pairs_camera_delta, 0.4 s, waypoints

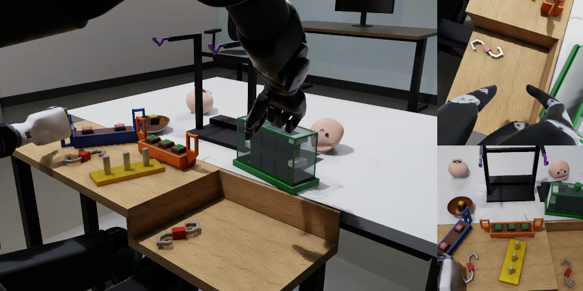R 62 -27 847, -44 75 50, 42 -32 85, 35, tips -4 92 169, -5 145 185, -15 93 120, -33 96 122, -55 97 119. L -410 -47 1162, -29 -16 94, 96 -10 28, 46, tips -1 105 160, -1 173 167, 8 104 106, 27 105 107, 46 109 110. Camera 418, -1 -94 -34

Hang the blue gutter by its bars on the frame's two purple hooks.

R: position x=+0 y=+0 z=+1 rotation rx=-0.1 ry=+0.2 rz=+0.1 grip=-3 thumb thumb_x=+0 thumb_y=+1 thumb_z=+0 index index_x=+0 index_y=+0 index_z=+0 | L: position x=+7 y=-10 z=+19 rotation rx=-0.1 ry=+0.8 rz=-0.3 grip=+6 thumb thumb_x=+0 thumb_y=+0 thumb_z=+0 index index_x=+0 index_y=+0 index_z=+0
